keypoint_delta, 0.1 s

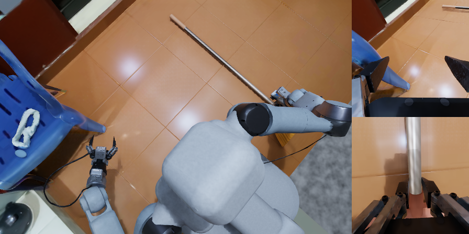R 623 1396 326, 0 99 13, 68 -10 72, 21. L -335 1048 90, -8 49 87, 97 25 -6, 88. Camera 1435, 0 99 17, 100 0 0

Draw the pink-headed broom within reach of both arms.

R528499529515498514480502487 L514533533518518473537517507
